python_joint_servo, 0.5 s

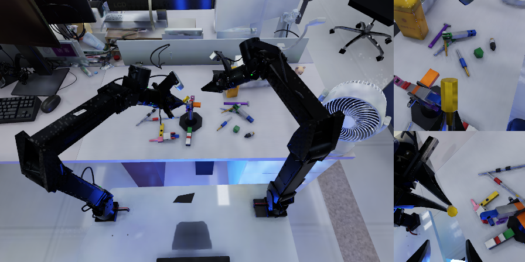R joints 15 93 94 -56 -55 -11, 330 -64 289, 7 87 -50, 71 -39 -59, 29. L joints -29 83 72 -30 28 24, 317 28 234, 31 -75 -59, -92 -40 2, 7. Camera -195 -25 835, 54 0 -84, -3 -100 -1
right.servo_j([0.270, 1.630, 1.636, -0.982, -0.960, -0.184])
right.gripper.move(0.029)
left.servo_j([-0.511, 1.452, 1.260, -0.519, 0.490, 0.424])
left.gripper.move(0.007)

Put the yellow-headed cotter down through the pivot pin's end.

right.servo_j([0.271, 1.612, 1.607, -0.913, -0.999, -0.101])
right.gripper.move(0.030)
left.servo_j([-0.531, 1.463, 1.280, -0.389, 0.526, 0.338])
left.gripper.move(0.000)
